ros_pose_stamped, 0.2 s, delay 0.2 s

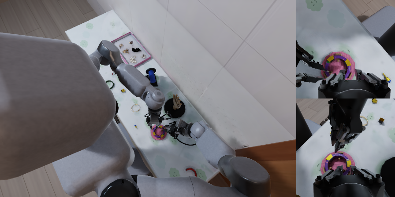R 311 -52 72, -32 48 -82, 83 55 0, 16. L 254 -20 76, -17 -25 -95, -81 58 -1, 22. Camera 107 -174 1105, 21 31 -93, 83 -56 0
right_pose: {position: {x: 0.3108, y: -0.0517, z: 0.0720}, orientation: {x: -0.451, y: -0.840, z: -0.143, w: 0.266}}
right_gripper: {position: 0.0164}
left_pose: {position: {x: 0.2544, y: -0.0204, z: 0.0756}, orientation: {x: 0.452, y: -0.879, z: 0.074, w: 0.135}}
left_gripper: {position: 0.0225}

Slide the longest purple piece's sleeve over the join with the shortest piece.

right_pose: {position: {x: 0.3204, y: -0.0500, z: 0.0647}, orientation: {x: -0.443, y: -0.841, z: -0.147, w: 0.272}}
right_gripper: {position: 0.0157}
left_pose: {position: {x: 0.2568, y: -0.0189, z: 0.0697}, orientation: {x: 0.430, y: -0.892, z: 0.061, w: 0.123}}
left_gripper: {position: 0.0222}
